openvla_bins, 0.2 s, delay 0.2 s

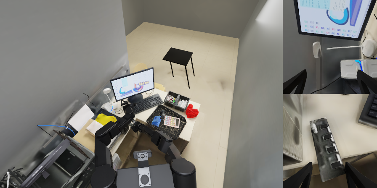R -91 342 1433, -59 4 80, 63 -60 49, 52. L -177 98 1309, -51 -50 70, 20 72 66, 81. Camera 1316, -3 -66 -75

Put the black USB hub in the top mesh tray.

127 128 128 128 128 128 132 128 128 128 128 128 128 212
